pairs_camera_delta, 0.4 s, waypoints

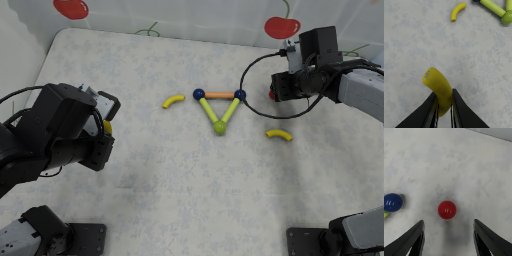R 243 -110 716, -9 -9 99, 98 -18 7, 60. L -179 24 563, 21 -5 98, 91 38 -17, 17. Camera 696, -1 -40 -92

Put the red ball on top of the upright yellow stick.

R: position x=-5 y=+7 z=+47 rotation rx=-0.3 ry=-0.1 rz=-0.2 grip=+1 | L: position x=+0 y=+0 z=+0 rotation rx=+0.0 ry=+0.0 rz=+0.0 grip=-17
